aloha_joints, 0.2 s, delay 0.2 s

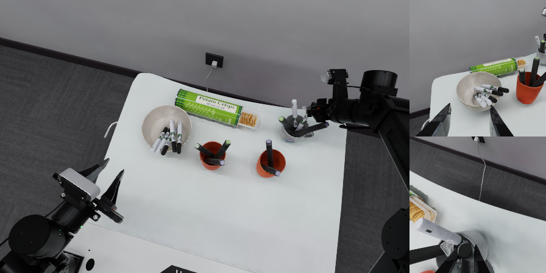R joints 1 131 103 -37 -28 -14, 526 -222 113, 34 47 -81, 41 -85 -33, 13. L joints -20 2 1 -6 -3 5, 230 224 214, 93 -31 -18, -33 -94 -9, 39. Camera 154 0 780, 32 7 -94, 22 -98 0
[-0.347, 0.029, 0.009, -0.109, -0.060, 0.088, 0.44, 0.015, 2.279, 1.794, -0.654, -0.484, -0.248, 0.14]

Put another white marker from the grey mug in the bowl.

[-0.347, 0.029, 0.009, -0.109, -0.060, 0.088, 0.45, 0.010, 2.313, 1.980, -0.809, -0.475, -0.249, 0.05]
